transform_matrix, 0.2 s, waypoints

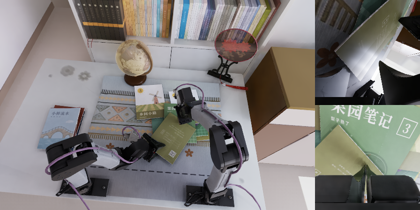R 347 -153 40, 34 13 -93, 34 -94 0, 0. L 194 -44 33, 58 -55 -60, 45 -39 80, 57. Camera -100 -35 966, 50 2 -87, 7 -100 2
right matrix: 0.874 0.343 0.343 0.347 0.318 -0.939 0.128 -0.153 0.366 -0.003 -0.931 0.040; gripper: 0.000
left matrix: 0.677 0.449 0.583 0.194 0.736 -0.391 -0.553 -0.044 -0.020 0.803 -0.595 0.033; gripper: 0.057

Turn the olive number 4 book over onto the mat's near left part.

right matrix: 0.891 0.335 0.307 0.339 0.317 -0.942 0.109 -0.153 0.326 0.000 -0.945 0.027
left matrix: 0.680 0.386 0.624 0.198 0.733 -0.346 -0.585 -0.046 -0.010 0.855 -0.518 0.042; gripper: 0.049
